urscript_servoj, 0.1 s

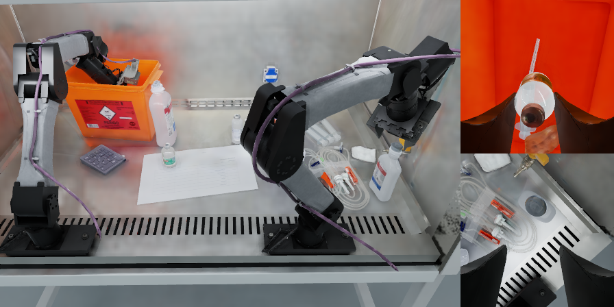R joints -63 54 61 -57 -12 -14, 129 -502 219, 46 -46 -76, -71 -71 0, 58. L joints -1 135 121 -69 32 93, 490 239 86, 10 -54 -84, -99 6 -16, 40. Camera -472 -128 681, 76 0 -64, 0 -100 -1
servoj([-1.0976, 0.9488, 1.0581, -0.9927, -0.2062, -0.2371]) # right
rq_move(85) # right
servoj([-0.0189, 2.3491, 2.1198, -1.2078, 0.5613, 1.6151]) # left
rq_move(139) # left

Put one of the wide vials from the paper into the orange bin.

rq_move(84) # right
servoj([-0.0190, 2.3839, 2.0752, -1.1901, 0.5434, 1.6174]) # left
rq_move(255) # left
